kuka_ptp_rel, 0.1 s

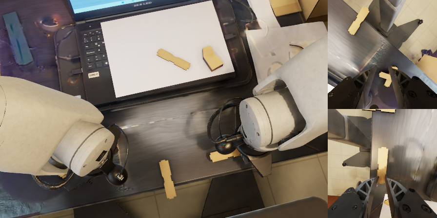R joints -150 63 107 -133 75 31 -4, 219 -165 51, 0 1 -100, 100 6 0, 20. L joints 148 71 -111 -128 -33 18 -21, 251 139 64, 0 0 -100, -63 77 0, 35. Camera 102 39 817, 31 -7 -95, -23 -97 0

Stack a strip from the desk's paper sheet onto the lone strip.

R: PTP_REL {A1 0.66, A2 2.59, A3 -0.95, A4 -0.01, A5 -5.76, A6 -2.06, A7 2.16}
R: GRIP(14.2)
L: PTP_REL {A1 -0.04, A2 -1.28, A3 0.59, A4 0.07, A5 -1.23, A6 0.62, A7 0.27}
L: GRIP(36.3)
